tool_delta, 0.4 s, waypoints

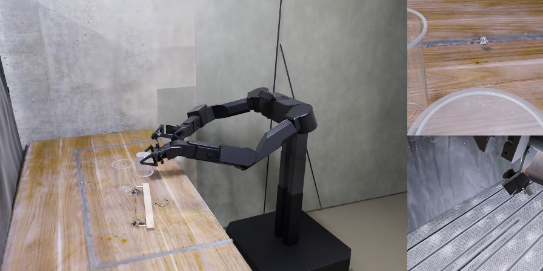R -187 634 1773, -42 -27 -87, 90 -1 -44, 99. L -279 689 1576, -95 24 -20, -21 -1 98, 68. Base. Camera 790, 0 34 94, 100 0 0

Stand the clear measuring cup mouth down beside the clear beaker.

R500500500500501500501 L488500503507500498460 B500500500
